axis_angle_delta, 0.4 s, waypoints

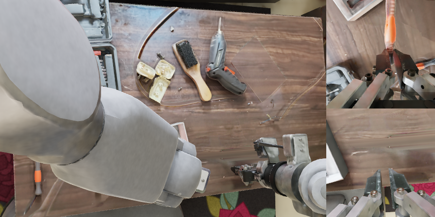R 205 -283 93, 0 0 -100, 6 -100 0, 12. L 252 -26 87, 2 -13 -99, -94 33 -6, 10. Camera 306 200 867, 6 -35 -93, -2 -94 35

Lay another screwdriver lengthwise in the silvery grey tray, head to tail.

right position: 0.0 0.0 0.0; gripper: 1.3
left position: 3.1 -6.2 -0.3; rotation: -0.03 -0.29 -0.96 25.9; gripper: 0.6
